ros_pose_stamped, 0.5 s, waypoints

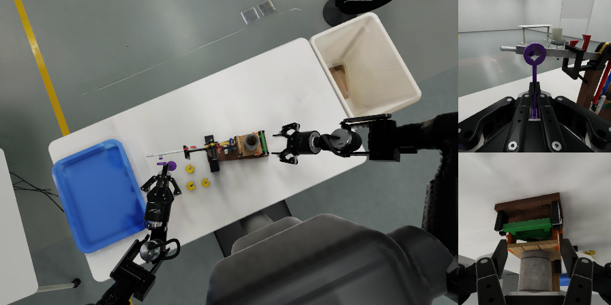R 301 -153 91, 28 54 -80, -91 42 -3, 62. L 341 230 184, 89 -43 -13, -44 -90 0, 5. Camera 235 51 926, 11 -4 -99, -33 -94 0
right_pose: {position: {x: 0.3009, y: -0.1534, z: 0.0907}, orientation: {x: -0.516, y: 0.795, z: 0.160, w: 0.277}}
right_gripper: {position: 0.0621}
left_pose: {position: {x: 0.3413, y: 0.2298, z: 0.1837}, orientation: {x: 0.732, y: -0.170, z: 0.643, w: 0.147}}
left_gripper: {position: 0.0050}

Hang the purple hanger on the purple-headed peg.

right_gripper: {position: 0.0626}
left_pose: {position: {x: 0.3460, y: 0.2291, z: 0.1824}, orientation: {x: 0.733, y: -0.167, z: 0.642, w: 0.150}}
left_gripper: {position: 0.0000}
